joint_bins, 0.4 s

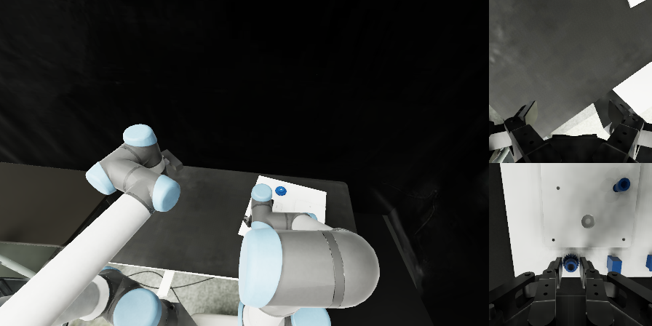R joints -179 -88 139 -141 -90 17, 359 -109 39, 0 0 -100, -27 -96 0, 22. L joints -204 -117 115 -90 -89 18, 336 247 307, 3 0 -100, -68 -74 -2, 85. Camera -127 -43 964, 70 1 -71, 3 -100 3

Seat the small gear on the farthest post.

111 93 123 169 128 112 82 128 128 128 128 128 128 255
